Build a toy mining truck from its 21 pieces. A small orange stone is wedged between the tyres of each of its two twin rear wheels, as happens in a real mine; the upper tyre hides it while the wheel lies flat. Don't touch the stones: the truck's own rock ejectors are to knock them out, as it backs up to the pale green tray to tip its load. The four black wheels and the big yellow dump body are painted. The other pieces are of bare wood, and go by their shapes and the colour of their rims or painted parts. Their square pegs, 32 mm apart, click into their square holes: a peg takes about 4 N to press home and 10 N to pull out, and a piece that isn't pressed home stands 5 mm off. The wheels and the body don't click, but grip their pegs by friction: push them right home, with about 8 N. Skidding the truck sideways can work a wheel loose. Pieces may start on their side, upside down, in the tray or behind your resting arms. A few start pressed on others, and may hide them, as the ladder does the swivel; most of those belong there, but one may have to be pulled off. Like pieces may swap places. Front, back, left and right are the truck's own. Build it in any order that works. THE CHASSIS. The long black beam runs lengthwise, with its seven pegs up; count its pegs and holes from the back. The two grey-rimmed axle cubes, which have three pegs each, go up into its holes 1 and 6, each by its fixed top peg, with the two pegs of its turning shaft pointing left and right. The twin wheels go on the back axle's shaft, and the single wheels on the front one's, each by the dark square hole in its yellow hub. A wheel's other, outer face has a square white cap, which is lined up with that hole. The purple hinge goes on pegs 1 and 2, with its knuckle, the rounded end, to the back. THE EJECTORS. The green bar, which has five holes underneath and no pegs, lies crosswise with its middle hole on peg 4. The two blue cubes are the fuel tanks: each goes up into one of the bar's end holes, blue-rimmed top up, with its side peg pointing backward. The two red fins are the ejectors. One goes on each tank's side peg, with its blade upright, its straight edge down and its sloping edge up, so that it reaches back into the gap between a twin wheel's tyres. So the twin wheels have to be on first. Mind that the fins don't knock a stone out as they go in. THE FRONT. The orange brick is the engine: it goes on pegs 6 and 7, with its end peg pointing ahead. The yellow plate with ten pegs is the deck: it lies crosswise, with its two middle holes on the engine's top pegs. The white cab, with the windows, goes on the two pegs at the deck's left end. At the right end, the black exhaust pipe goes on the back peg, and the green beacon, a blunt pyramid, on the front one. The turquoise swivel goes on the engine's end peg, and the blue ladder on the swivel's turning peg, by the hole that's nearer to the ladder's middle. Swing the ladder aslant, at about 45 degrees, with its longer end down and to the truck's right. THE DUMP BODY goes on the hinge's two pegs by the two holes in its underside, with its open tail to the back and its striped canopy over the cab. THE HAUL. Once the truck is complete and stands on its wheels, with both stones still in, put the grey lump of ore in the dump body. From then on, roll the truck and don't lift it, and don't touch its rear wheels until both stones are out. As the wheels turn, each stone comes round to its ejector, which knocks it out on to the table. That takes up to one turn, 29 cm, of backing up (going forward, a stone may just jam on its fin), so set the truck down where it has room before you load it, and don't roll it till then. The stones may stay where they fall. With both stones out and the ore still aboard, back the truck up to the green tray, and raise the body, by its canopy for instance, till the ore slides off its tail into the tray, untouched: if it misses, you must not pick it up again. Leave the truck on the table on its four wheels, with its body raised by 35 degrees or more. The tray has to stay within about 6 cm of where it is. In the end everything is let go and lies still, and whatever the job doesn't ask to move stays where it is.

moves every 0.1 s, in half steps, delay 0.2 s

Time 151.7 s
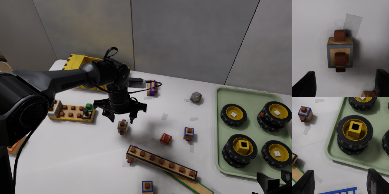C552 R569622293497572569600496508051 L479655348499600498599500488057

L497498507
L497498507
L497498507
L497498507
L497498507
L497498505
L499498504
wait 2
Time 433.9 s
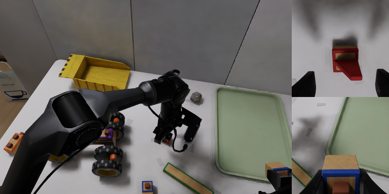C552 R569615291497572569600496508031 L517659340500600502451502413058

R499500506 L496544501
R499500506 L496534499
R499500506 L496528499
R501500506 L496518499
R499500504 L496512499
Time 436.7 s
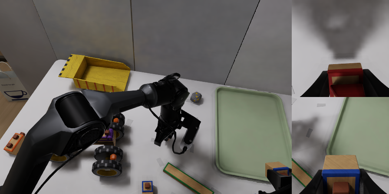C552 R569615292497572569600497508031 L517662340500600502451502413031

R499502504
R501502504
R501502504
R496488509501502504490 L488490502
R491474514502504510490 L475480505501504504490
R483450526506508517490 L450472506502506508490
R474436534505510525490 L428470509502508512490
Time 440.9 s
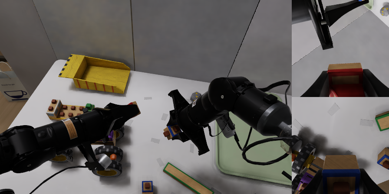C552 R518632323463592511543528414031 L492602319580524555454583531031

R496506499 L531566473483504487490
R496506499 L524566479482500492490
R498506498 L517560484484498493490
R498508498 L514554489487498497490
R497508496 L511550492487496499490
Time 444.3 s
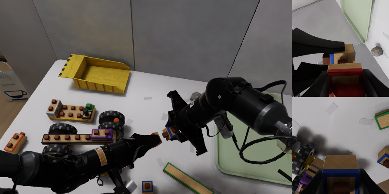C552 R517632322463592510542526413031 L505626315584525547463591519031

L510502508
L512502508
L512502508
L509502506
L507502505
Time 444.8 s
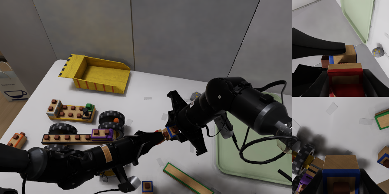C552 R517632322463592510542526413031 L507626317585525547463591519031

L503500504
hold
hold
hold
hold
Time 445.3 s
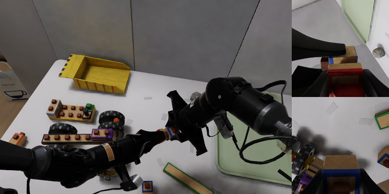C552 R517632322463592510542526413031 L508627317585525547463591519031

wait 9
L504500499
L506502501
L509502502
L507502503
L509502504
L507502505
L505502503
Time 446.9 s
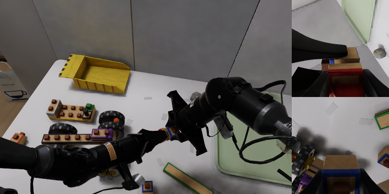C552 R517633322463592510541526413031 L510627318585524547463591519031

hold
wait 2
R496498499 L504502501
R491496496500498502490 L507502503
R489496494 L509502504
R484496491499498504490 L509502504
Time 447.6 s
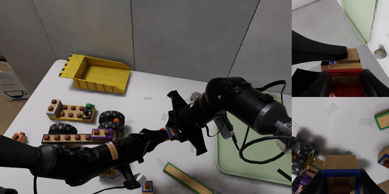C552 R517633322464593510541526413031 L510627318585524547463591519031

R480494490 L509500504
R475494487497498507490 L509500506
R474494485497498507490 L509500504
R474492485497498507490 L507500505
R474492485497498507490 L505500503
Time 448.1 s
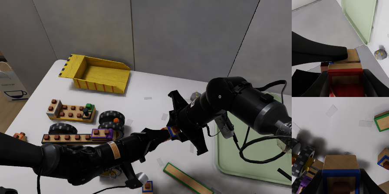C552 R518633323464593511541526413031 L511627319585524547463591519031

R472492485497498507490 L505500503
R472492485497498507490 L505500503
R472492485497498507490 L505500503
R477494488 L503500504
R484496491499498504490 L502500502
R486496493 L500500500
R489498496500498502490
R493500497 L498502498
R493500497
R493500495
R493500495
R493500495
R493500495
R493500495
R493500495
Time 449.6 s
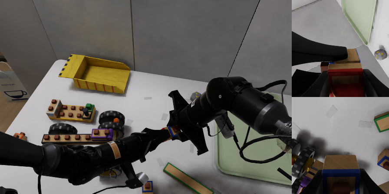C552 R518633323464593511541526413031 L511628319585524547463591519031

R493500495
R493500495
R495500495
R495500497
R495500497
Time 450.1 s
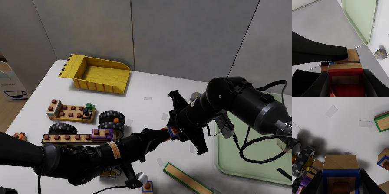C552 R518633323464593510542526413031 L511627319585524547463591519031

R497500496
R497500496
R497500496
R497500496
R497500496
R497500496
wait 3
R493500495 L502500502
R491498494 L505500503
R489496494498500502490 L507500505
R484494491 L509500504
R481494490499498504490 L509500506
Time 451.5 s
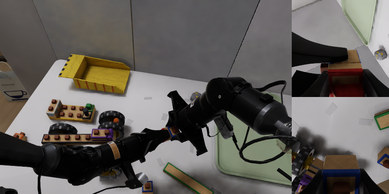C552 R518633322463592510542526413031 L511628319585524547463591519031

R477492488497498507490 L512500508
R477492488497498507490 L512500508502498500490
R477492488499500506490 L512500508502494500490
R478490490499500506490 L509498506505494497490
R475490489497500507490 L508498509507496492490
R475488489497500507490 L506496509507500492490
R475488489497500507490 L506494509503506493490
R473488489497500507490 L508494507500508498490
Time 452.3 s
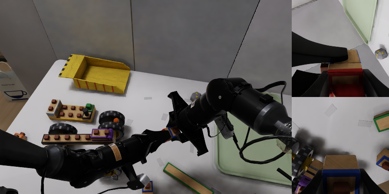C552 R518633323464593510543526413031 L512628319584523549464591520031

R473488489497502507490 L506494507498510500490
R473488489497500507490 L507496505497506505490
R473486489499498506490 L508494507495504507490
R473484489501494506490 L509494504496500509490
R473484489501494506490 L508494507496496509490
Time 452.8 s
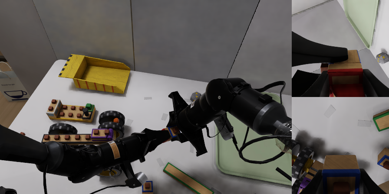C552 R518634323464593510539525412031 L512629319587523544465592520031

R473484489501494506490 L508494507499492506490
R473484487501494506490 L508494507503488504490
R473484489501494506490 L508494507506488501490
R473486489499496506490 L508494509507488496490
R475484489498500509490 L506492509505498495490
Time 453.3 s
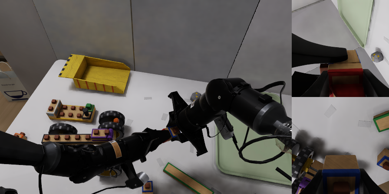C552 R518634323464593510541525412031 L512629319584527546461591517031

R475484489498502509490 L506492509505506493490
R480488492497504507490 L505494505503506495490
R485488495499504504490 L503494505
R489490498 L503494504
R489490498 L503494504
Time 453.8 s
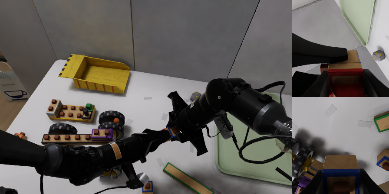C552 R518634323464593510542526413031 L512629319585525547463591519031

R494492499500502502490 L500494502
R498494502502502500490 L500494502
R498494502 L500494502
R499494504 L500494502
R498494502 L500494502
R498494502 L500496502
R498494502 L500496502
R498494502 L500496502
R500494502 L500496502
R500494502 L500496502
R500494502 L500496502
R500494502 L500496502
R501494504 L502496502
R501494504 L502496502
R500494502 L500496502
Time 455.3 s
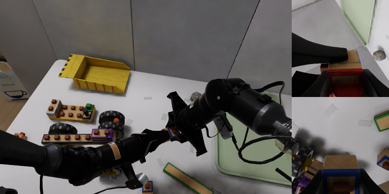C552 R518634323464593510542526413031 L511629319585525547463591519031

R500494502
R500498502 L500500500
R500502502 L498502500
L498502500500500500521
L500502500500500500521
L500502500500500502517
R513504505 L502504498
R516504507 L502504498
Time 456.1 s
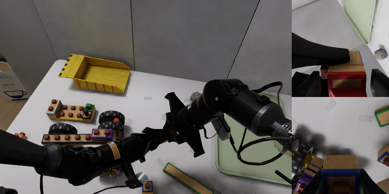C552 R516633322462592509542526413031 L511628319585523548464591520049

R514506507 L502504498
R514506507 L501504496
R514506507 L501506496
R513506505 L501506496
R511506506 L499506496
R509504506 L500506498
R510502508 L501506496
R510502508 L501506496
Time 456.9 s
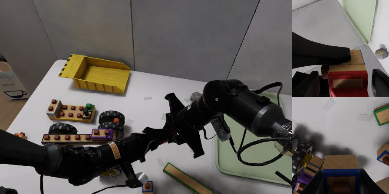C552 R516634321462592509541525413031 L511628319585523548464591521050

R510502508 L501506496
R510502508 L501504496
R510502508 L501506496
R509502506 L500506498
R507502505 L500506498
R503502504 L500506498
R503502504 L500506498
R502502502 L501504496
L501504496
R503502504 L500506498
R503502504 L500506498
L500504498
L501506496
L501506496
L500506498
L486500493
L474494485500500500500
L450490476496498499500
L432486469492496500500
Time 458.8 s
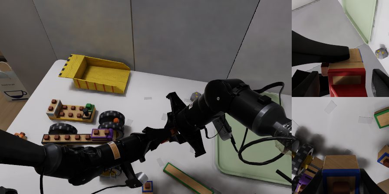C552 R517634322463592510541526413031 L511628319585523548464591521050

L441490484479490496500
L453498502464484493500
L464502514455480491500
L467504517453478491500
R495512505497498495490 L468502515455478489500
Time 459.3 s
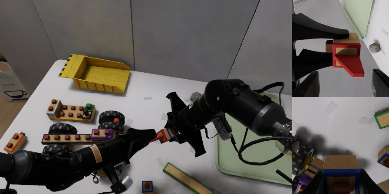C552 R517634322463592510541526413031 L501625317583525550466594510050

R488522513494498491490 L469498517457478489500
R481542525490498484490 L468494515456476487500
R477556527485498477490 L468494515458476486500
R475568526484498471490 L470496511461476488500
R477574525485498468490 L471496510465478487500
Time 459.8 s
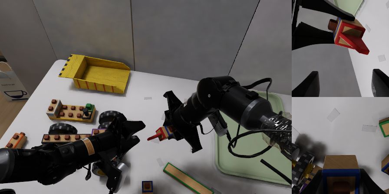C552 R516638326468594508543522413031 L494625321577534554474594477050

R482566520488498472490 L477498507469482490500
R486568519490500471490 L475496507469480488500
R485570517489500470490 L473494506469478488500
R488556511491502475490 L476496503473482489500
R491556504494502481490 L472496504471480488500
